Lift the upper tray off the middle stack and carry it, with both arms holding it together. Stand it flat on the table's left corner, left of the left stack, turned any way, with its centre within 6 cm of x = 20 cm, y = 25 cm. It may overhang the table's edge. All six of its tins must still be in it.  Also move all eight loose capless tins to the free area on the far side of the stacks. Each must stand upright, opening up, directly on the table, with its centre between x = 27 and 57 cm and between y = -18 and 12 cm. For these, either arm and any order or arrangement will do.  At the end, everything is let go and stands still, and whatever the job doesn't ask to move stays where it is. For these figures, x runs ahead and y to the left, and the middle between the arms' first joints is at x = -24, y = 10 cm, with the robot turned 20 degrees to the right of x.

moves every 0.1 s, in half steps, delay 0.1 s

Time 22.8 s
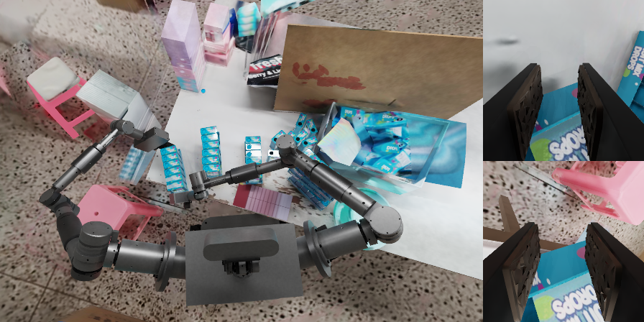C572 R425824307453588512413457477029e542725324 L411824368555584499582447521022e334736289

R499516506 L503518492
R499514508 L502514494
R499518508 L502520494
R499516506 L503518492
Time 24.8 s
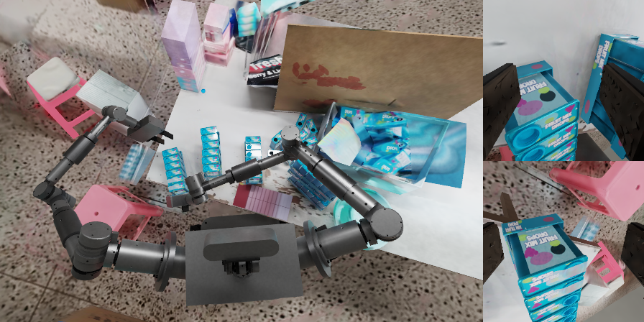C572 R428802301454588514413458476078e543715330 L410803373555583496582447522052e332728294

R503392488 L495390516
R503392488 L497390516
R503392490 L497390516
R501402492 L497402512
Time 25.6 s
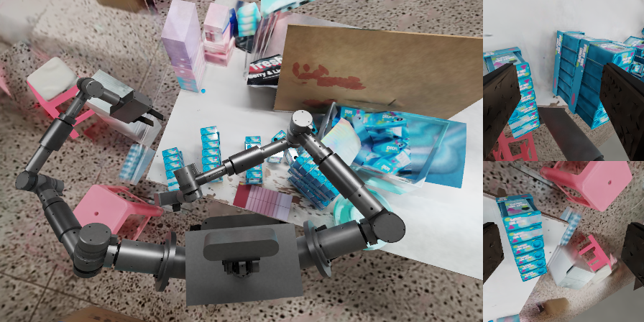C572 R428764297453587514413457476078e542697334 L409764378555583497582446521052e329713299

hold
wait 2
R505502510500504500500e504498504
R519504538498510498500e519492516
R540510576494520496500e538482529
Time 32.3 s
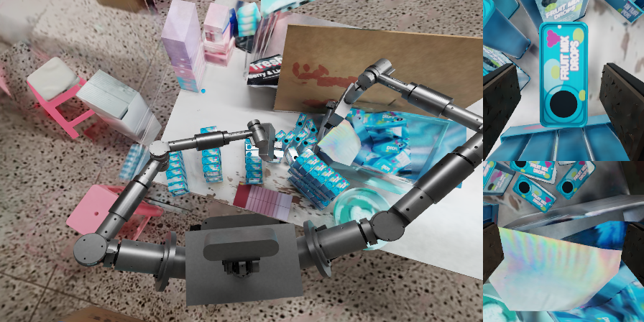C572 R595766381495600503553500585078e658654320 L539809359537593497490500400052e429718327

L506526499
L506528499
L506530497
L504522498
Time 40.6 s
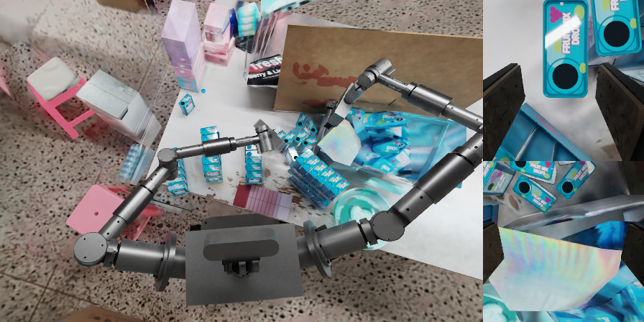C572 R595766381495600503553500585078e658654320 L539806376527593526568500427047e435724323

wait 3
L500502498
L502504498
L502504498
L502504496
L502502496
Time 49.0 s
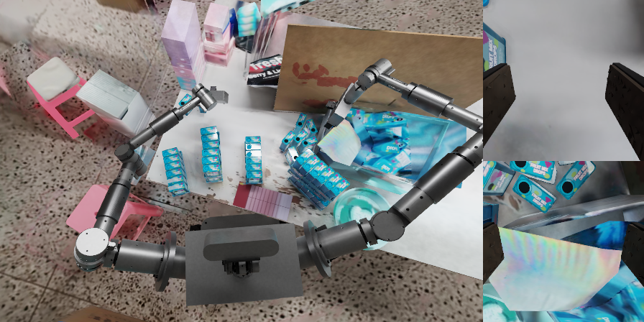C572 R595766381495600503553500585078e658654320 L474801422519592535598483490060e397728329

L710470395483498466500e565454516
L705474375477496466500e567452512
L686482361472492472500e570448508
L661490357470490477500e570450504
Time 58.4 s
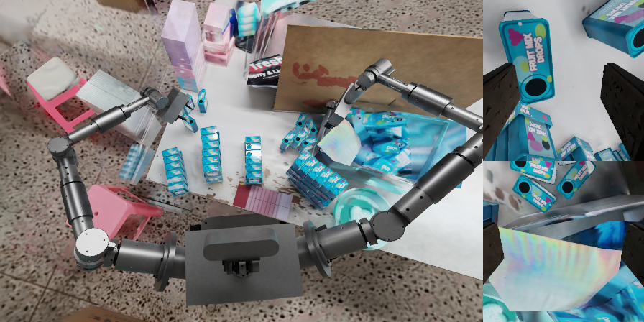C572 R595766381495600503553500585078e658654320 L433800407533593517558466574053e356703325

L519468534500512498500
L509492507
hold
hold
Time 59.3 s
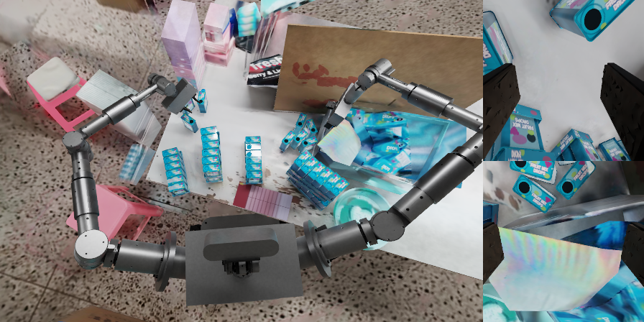C572 R595766381495600503553500585078e658654320 L444797413533593514571466562053e369703330

L709530468528566520500e642518530
L733526447534574523500e661518518
L753520425538582523500e676516503
L751512407540584521500e676512485
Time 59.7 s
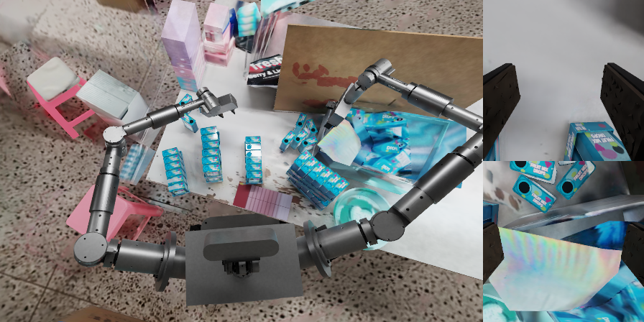C572 R595766381495600503553500585078e658654320 L489803404526594521595471511053e399707335

L742504388541582519500e667508468
L715502378539574517500e650508456
L681500383535564515500e624506452
L633500403527548510500e592506458
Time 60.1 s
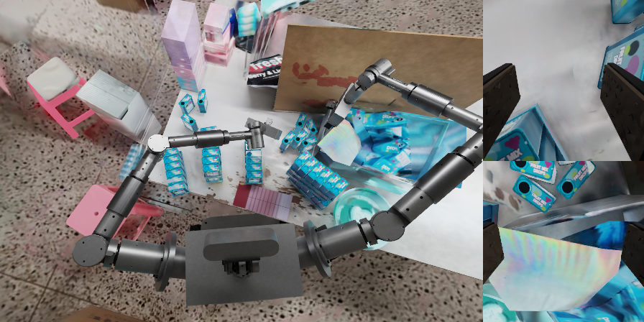C572 R595766381495600503553500585078e658654320 L537804381529590533586490450053e431709329

L578500436516528505500e553504472
L528500476506510502500e519500490
L504500496
hold
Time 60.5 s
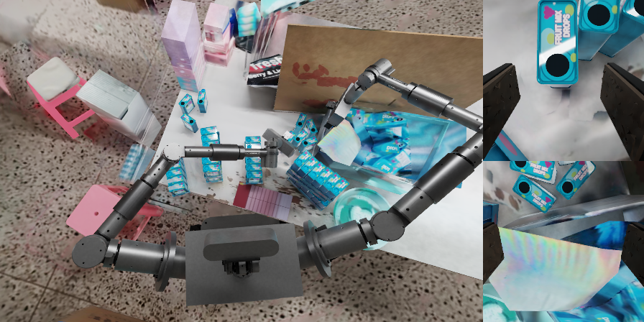C572 R595766381495600503553500585078e658654320 L551804371532588536576499435053e442710324

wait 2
L502510502
L501522508
L501522506
L504522502
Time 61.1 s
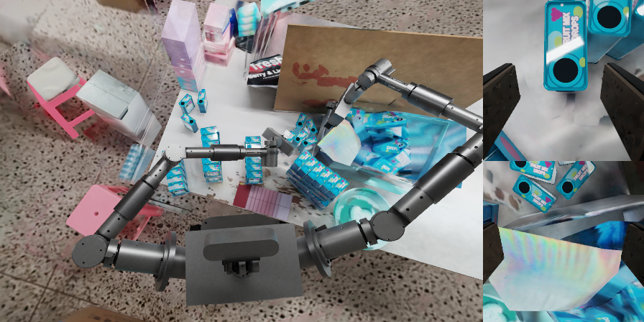C572 R595766381495600503553500585078e658654320 L551806373531587537576500435053e443711323

L506526504
L506528504
L504528504
L504528502
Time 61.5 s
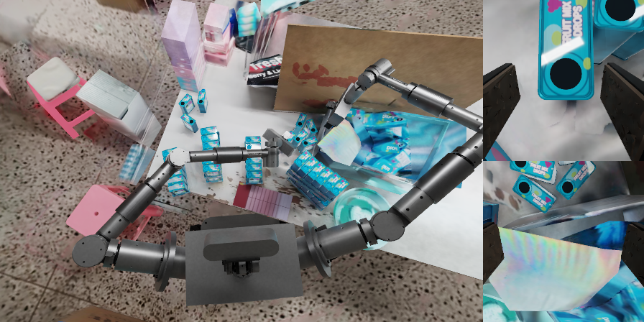C572 R595766381495600503553500585078e658654320 L552812374531587537576500435053e446715320

L506528502
L504522502
L502510498500500500472
L502502500500500500472
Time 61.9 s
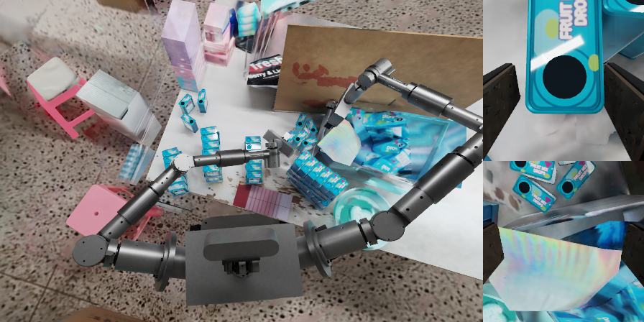C572 R595766381495600503553500585078e658654320 L552817375531587537576500435045e448718317

L500500500500500500489
L500500498500500500494
L500500500500500500495
L500500500500500500495
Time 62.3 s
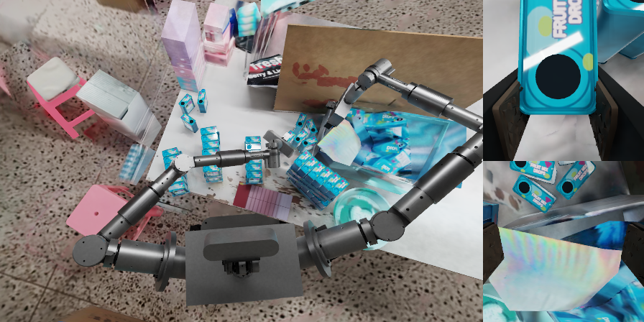C572 R595766381495600503553500585078e658654320 L552817375531587537576500435031e449718317

L500480500500500500504
L498460502
L489436507500494500500
L481422510500490500500
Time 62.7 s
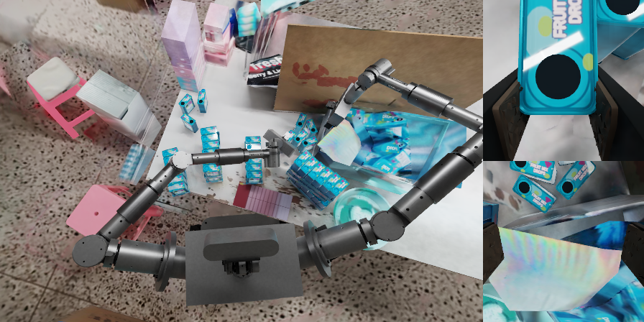C572 R595766381495600503553500585078e658654320 L552812374531588537577500436031e447715319

L470420518502484500500
L458424521500476500500
L450434524500476500500
L441438529502478500500e462448527
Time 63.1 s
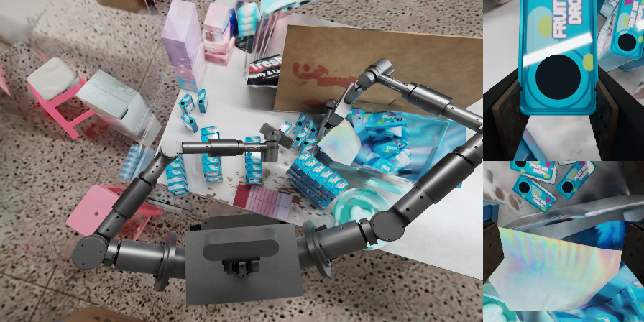C572 R595766381495600503553500585078e658654320 L545796377525588541585500448031e440705326

L464466517500488500500e479466514
L492490505
hold
hold
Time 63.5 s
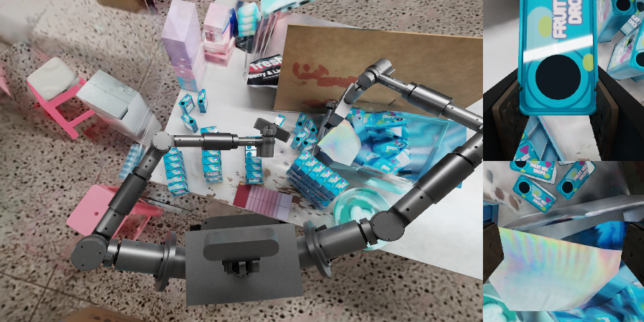C572 R595766381495600503553500585078e658654320 L538789381522588543589500455031e436699329

hold
L468514541500492500500e486508505
L382550639496476498500e446532518
L266594727496460498500e399556528
L331566646498472498500e430538516
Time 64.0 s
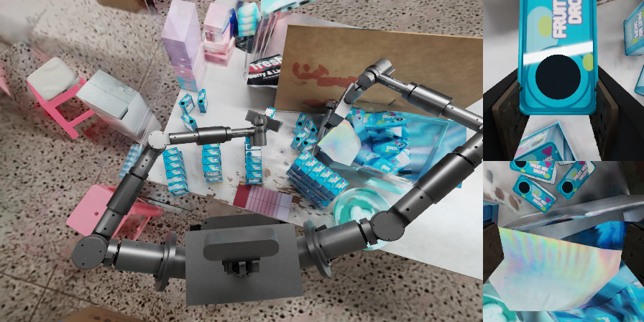C572 R595766381495600503553500585078e658654320 L522796400519588544593498464031e429703331

L292574637500470500500e423542510
L213594662502464502500e403556506
L286564604501472506500e432536502
L397534535500488502500e466520499
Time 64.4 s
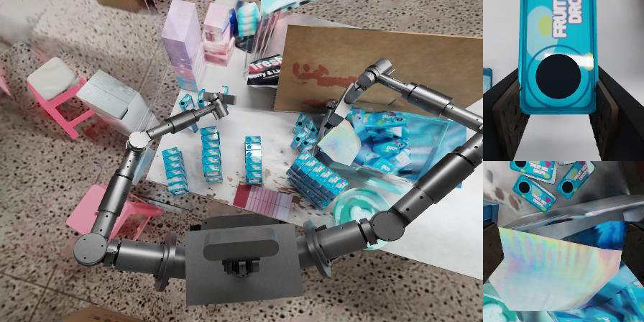C572 R595766381495600503553500585078e658654320 L472813433506588548599500488031e411713333

L448516520e482510498
L475506508
hold
hold
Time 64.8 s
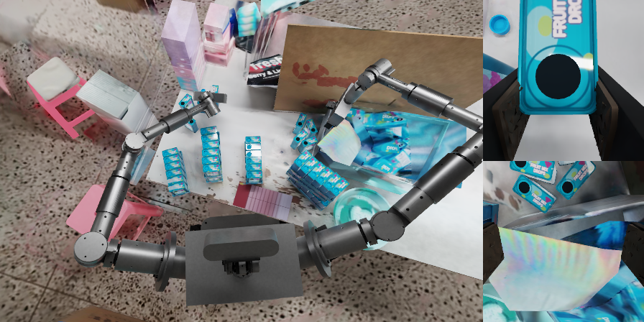C572 R595766381495600503553500585078e658654320 L463816436504588548600500491031e408715333

hold
hold
L504504502
L506510504
L506508501500500500516
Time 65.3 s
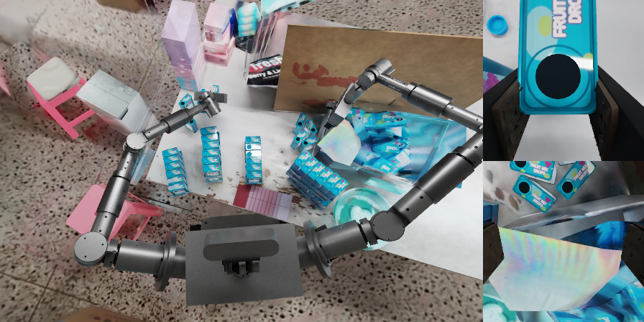C572 R595766381495600503553500585078e658654320 L463816436504588548600500491031e408715333

L502502498500500500516
L500500500500500500505
hold
hold
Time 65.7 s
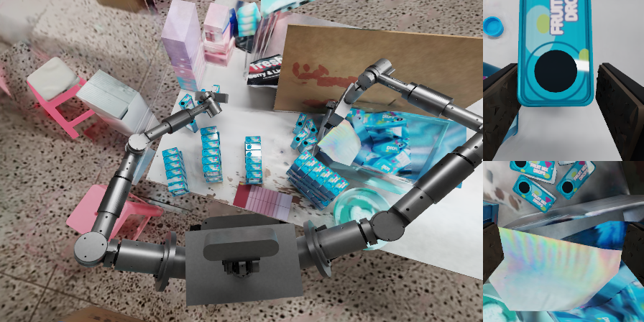C572 R595766381495600503553500585078e658654320 L464816437504588548600500491047e409715333

hold
L497476494
L493454489
L497442486500502500514
L504438480500502500514
L501462490
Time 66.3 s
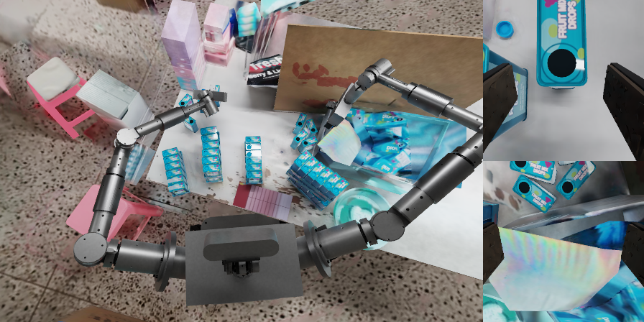C572 R595766381495600503553500585078e658654320 L464808433505588548600500490059e402709335

L498490500
hold
hold
L485500493496496500500e486500501
L442500471488488499500e448502498
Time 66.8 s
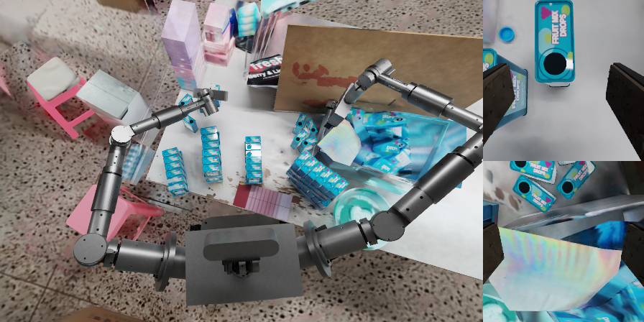C572 R595766381495600503553500585078e658654320 L464804432505588548599500490061e398706336

L394490449480478496500e400502492
L355468434474470496500e365502481
L329440429476466496500e348500465
L323416429482468498500e348496451
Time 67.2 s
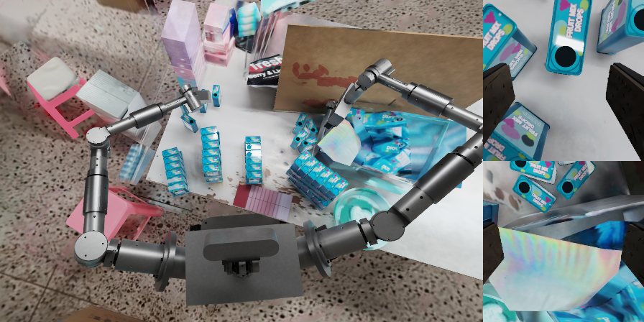C572 R595766381495600503553500585078e658654320 L440799420500594534600497508061e378706333

L333406436488472501500e364492442
L364414450496478502500e394490447
L412446469498488504500e437492465
L465482487e477496486
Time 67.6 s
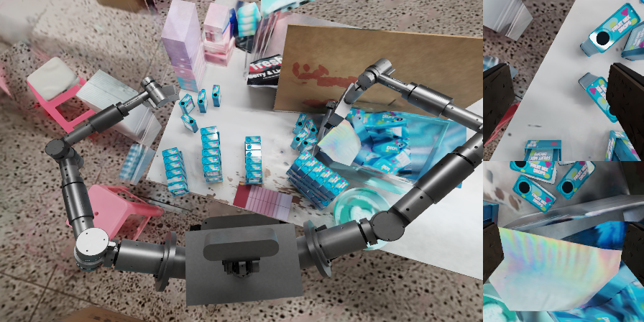C572 R595766381495600503553500585078e658654320 L409781408493596527597500526061e353704323

L494498498
hold
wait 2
R492516503498504498500e489506515
R469556511497512494500e461526553
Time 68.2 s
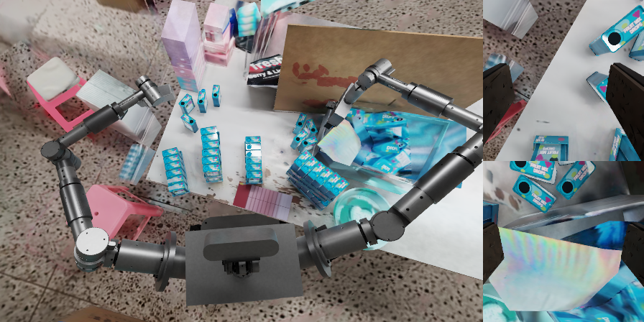C572 R595766381495600503553500585078e656655322 L406780407492596526596501527061e351704322

R439602515493520489500e430554588
R415636507491524489500e407580605
R400648492491524491500e399594598
R406632478493520493500e409592575
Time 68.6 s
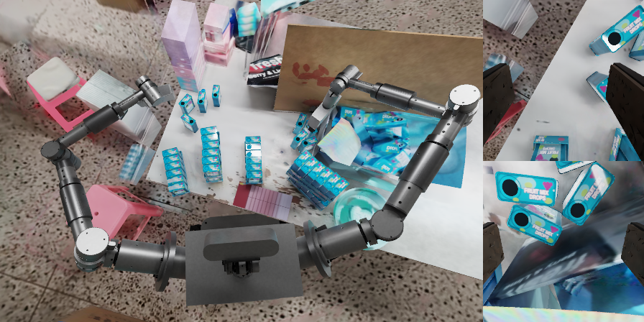C572 R582789384502600498567500574078e643666337 L406780407492596526596501527061e351704322

R434588474494510496500e440564543
R473536486e475526516
R496508498
hold
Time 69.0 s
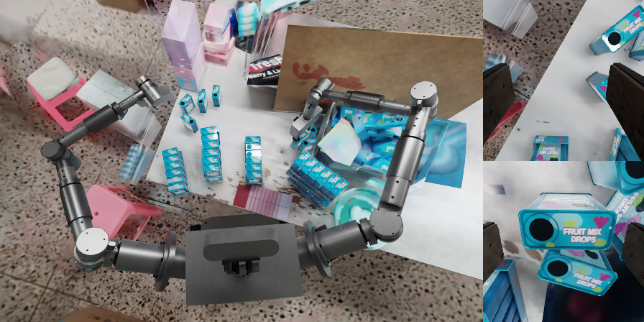C572 R571804380505600494572501569078e632677346 L406780407492596526596501527061e351704322

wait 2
R500502500
R500504500
R502506498
R502506498
R502504500
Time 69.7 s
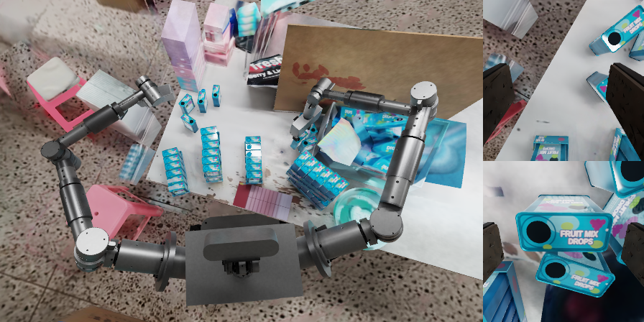C572 R571805380504600494573501569078e632678346 L406780407492596526596501527061e351704322

R502504500
R500504500
R500506500
R502506500500502500500
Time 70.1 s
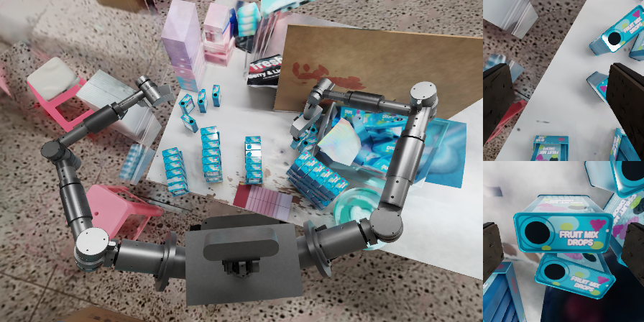C572 R571805380504600495573501569078e632678346 L406780407492596526596501527061e351704322

R502504500
R502504500
R500506500
R500506498
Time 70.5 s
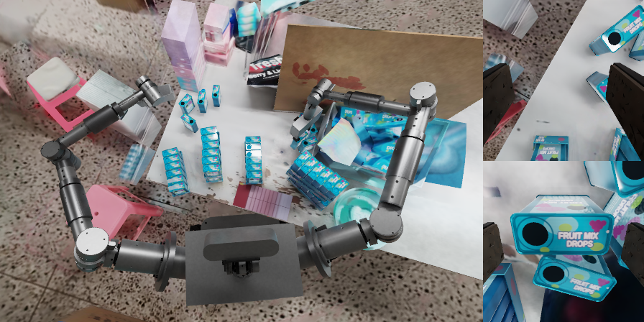C572 R571806380504600494573501568078e632678346 L406780407492596526596501527061e351704322

hold
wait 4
R502502500
R502504498
R500504496
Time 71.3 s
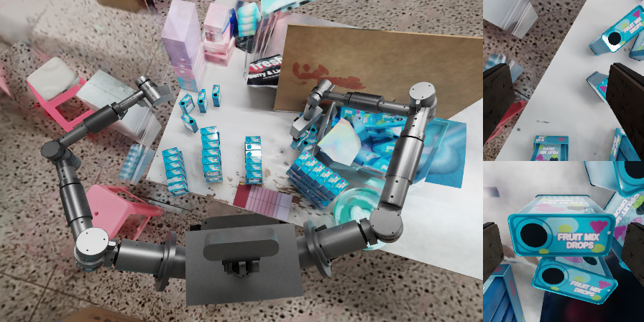C572 R572807380504600495573501568078e632679346 L406780407492596526596501527061e351704322

R502504498
R502504498
R502504498
R500504498
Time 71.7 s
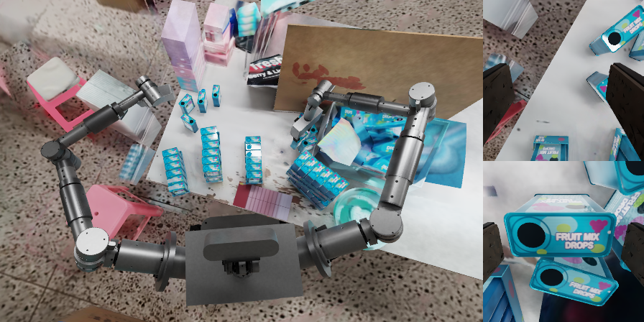C572 R572808380504600495573500568078e632679346 L406780407492596526596501527061e351704322

R500504500
R500504500
R500506500
R500506500
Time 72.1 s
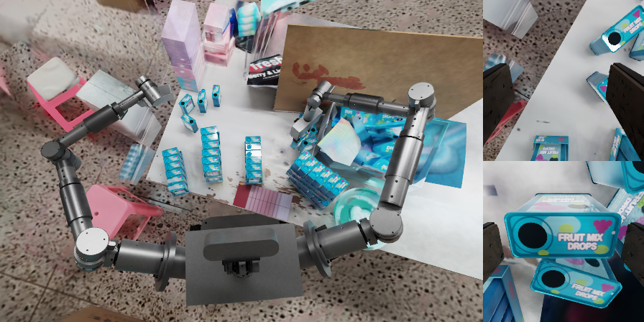C572 R572809380504600495573501568078e632680347 L406780407492596526596501527061e351704322

R500504500
R500504500
R502506500
R502506500
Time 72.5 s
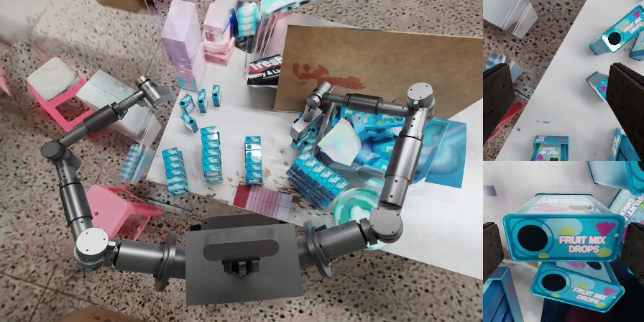C572 R572810380504600494573501568078e632680347 L406780407492596526596501527061e351704322

R500506498
R500504500
R500504500
hold
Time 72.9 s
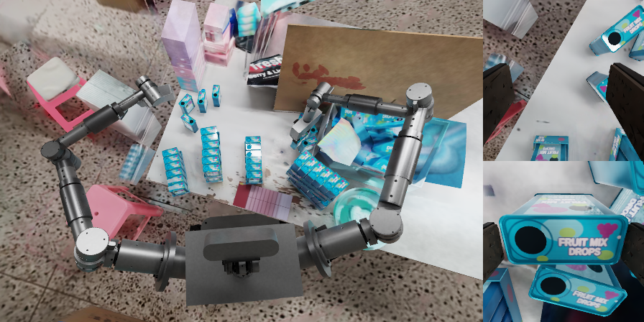C572 R572811380504600494573501568078e632681347 L406780407492596526596501527061e351704322

hold
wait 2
R500512500
R500524500
R500528500
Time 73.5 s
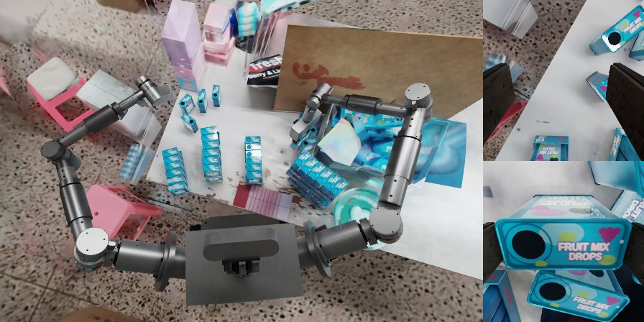C572 R572812380504600495573501568078e631682347 L406780407492596526596501527061e351704322

R500526500
R500514498500500500485
R500502498500500500485
R500500500500500500494
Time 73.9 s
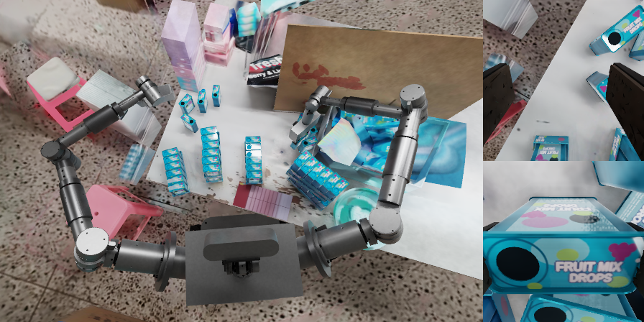C572 R572816380504600495573501568070e630684348 L406780407492596526596501527061e351704322

R500500500500500500494
R500500500500500500494
R490484495500500500504
R481468492
R451450484500494500500
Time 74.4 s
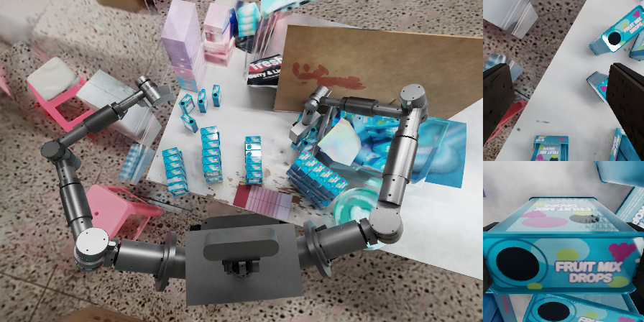C572 R571815378505600494573500568070e629683348 L406780407492596526596501527061e351704322

R428438476500490500500
R455462484500492500500
R488490497
hold
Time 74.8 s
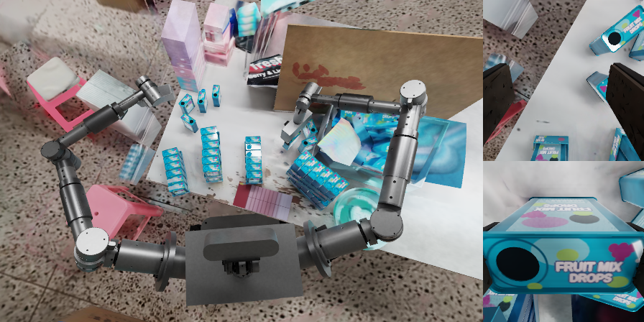C572 R560805375504600495570501572070e626679349 L406780407492596526596501527061e351704322

hold
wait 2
R491500509502502500500e496504502
R463496533508508503500e481516508
R428492564514516505500e461534515
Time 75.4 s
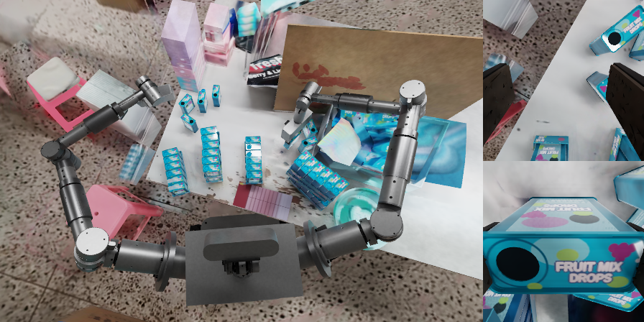C572 R560806377505600496571499571070e624680349 L406780407492596526596501527061e351704322

R394488585516524505500e438550519
R374484594517534507500e420564519
R358484592515542513500e410574515
R363486583511550515500e403580508
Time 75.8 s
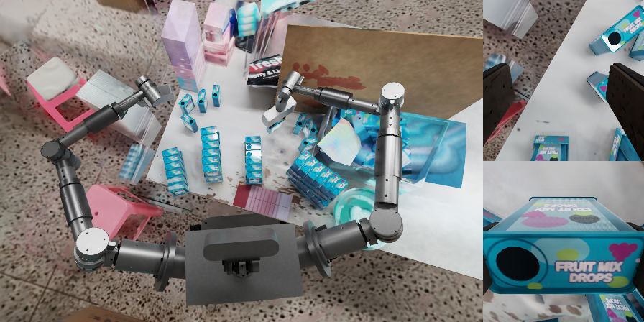C572 R536802397500600508585496552070e611691353 L406780407492596526596501527061e351704322

R371496559503556512500e394584497
R391510535495562512500e393582487
R409530504489564509500e398576477
R435546480482560504500e406568472
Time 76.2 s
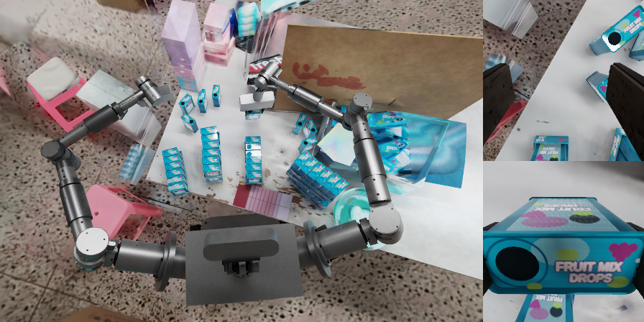C572 R512803408495599510599504510070e590708352 L406780407492596526596501527061e351704322

R453552460478552500500e418556469
R466554449480544498500e432544470
R480546454482534496500e452532476
R489528467488518497500e469520483
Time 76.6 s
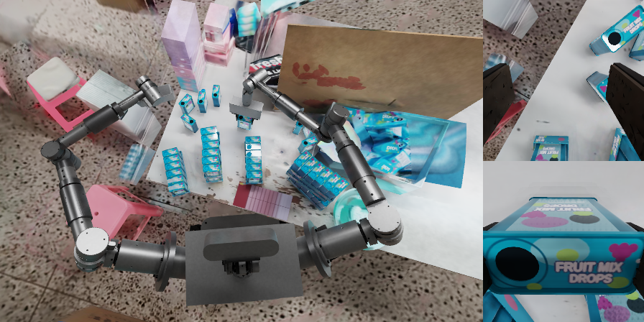C572 R502813401497600497596502471070e574719346 L406780407492596526596501527061e351704322

R497510488496506500500e492508495
R498502498
hold
hold
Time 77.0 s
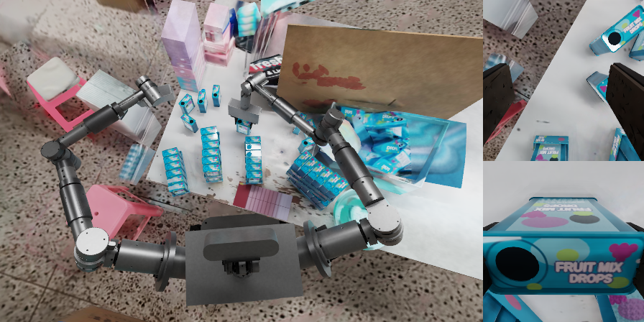C572 R501816397497600493594500466070e570721344 L406780407492596526596501527061e351704322

hold
R498506502
R496514504
R500510504500500500514
R498502500500500500509
hold
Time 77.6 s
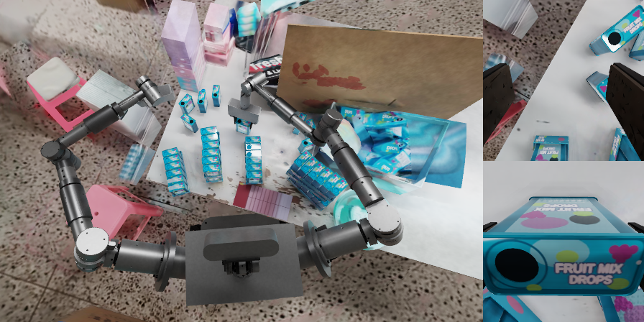C572 R501817398497600493594501466077e569721344 L406780407492596526596501527061e351704322

hold
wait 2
R500472498
R502444496
R509424493500506500500
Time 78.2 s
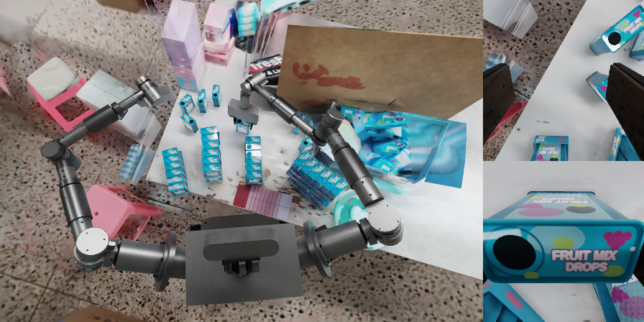C572 R501814397497600493594500466078e571720344 L406780407492596526596501527061e351704322

R511412487500512500500
R518412475500518500476
R525418466502526500476
R530426454502526500492
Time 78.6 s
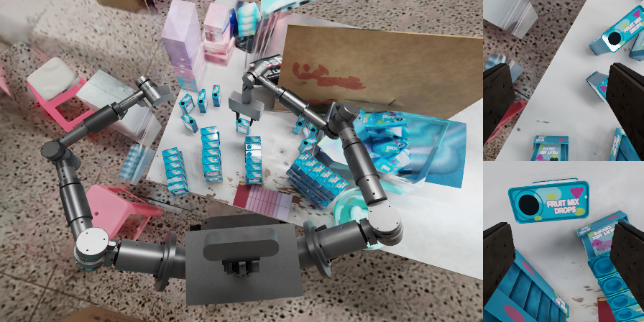C572 R503795393496600494589501455060e582716349 L406780407492596526596501527061e351704322

R540434449500524500500
R521464470500512500500
R506494497
hold
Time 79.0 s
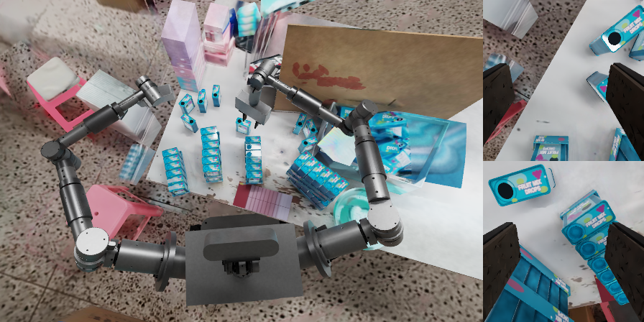C572 R509784385495600495582501443056e595715351 L406780407492596526596501527061e351704322

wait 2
R540514501499508492500e516506499
R642548502495530467500e555520495
R748570491493550443500e589532487
R795566473494558431500e608534479
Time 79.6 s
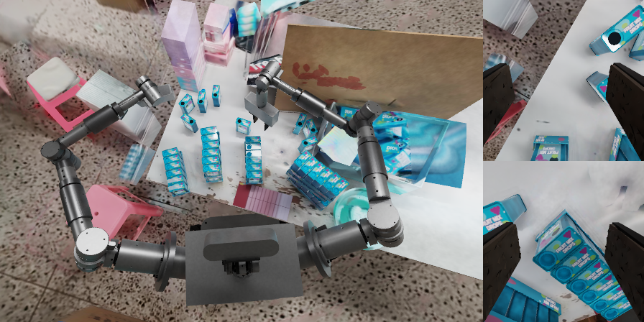C572 R529791385511599492571486431055e601717350 L406780407492596526596501527061e351704322

R774544461496554433500e601528474
R677518467498534456500e566516481
R572506484500512482500e527506492
R512500497
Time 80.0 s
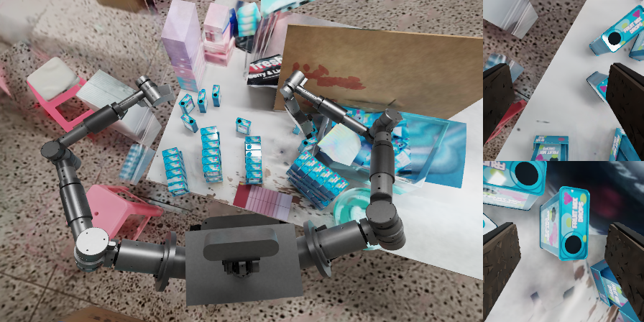C572 R577799379544587480535462414055e618722346 L406780407492596526596501527061e351704322

hold
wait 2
R502510494
R505522488
R507524487
